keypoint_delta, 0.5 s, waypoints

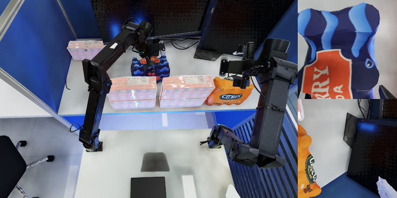R 370 519 443, -2 71 70, -1 -70 71, 87. L 21 670 591, 39 91 12, 15 7 -99, 86. Camera 828, 1 88 47, 100 -1 0

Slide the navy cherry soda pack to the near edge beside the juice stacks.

R500500500500504497499497503 L475503495471509498469514489
